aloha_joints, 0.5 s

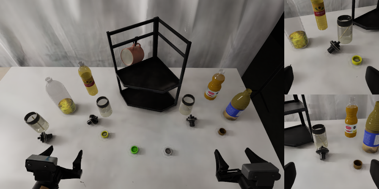R joints 10 5 -1 3 15 1, 187 -270 180, 96 12 -27, 11 -99 -4, 100. L joints -1 4 -1 -4 23 11, 175 292 159, 93 0 -38, -6 -99 -14, 100. Camera 2 1 717, 62 5 -79, 5 -100 -3
[-0.020, 0.062, -0.014, -0.070, 0.401, 0.184, 1.00, 0.170, 0.092, -0.026, 0.045, 0.263, 0.020, 1.00]

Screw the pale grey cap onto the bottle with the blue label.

[-0.020, 0.062, -0.014, -0.070, 0.401, 0.184, 1.00, 0.406, 0.605, -0.243, 0.014, 0.340, 0.147, 0.90]
